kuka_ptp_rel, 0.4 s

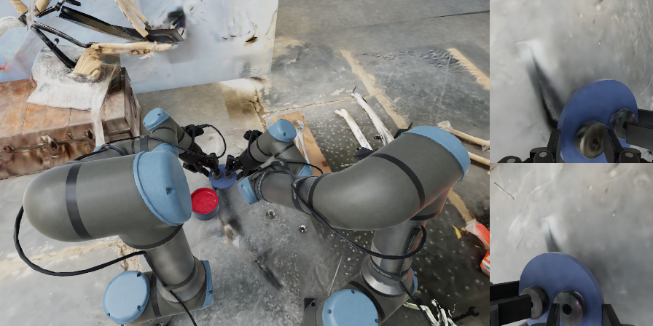R joints -52 -109 -122 -20 114 42, 457 60 78, 1 50 -87, 0 -87 -50, 42. L joints -73 -98 -125 -57 63 20, 459 139 81, 0 -50 -87, -1 -87 50, 42. Camera -101 -17 987, 56 3 -83, 8 -100 1

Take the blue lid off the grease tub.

R: PTP_REL {A1 0.03, A2 -2.22, A3 -0.55, A4 2.75, A5 -0.01, A6 0.03}
R: GRIP(41.3)
L: PTP_REL {A1 -0.02, A2 -1.99, A3 -1.03, A4 3.02, A5 0.00, A6 -0.03}
L: GRIP(40.7)
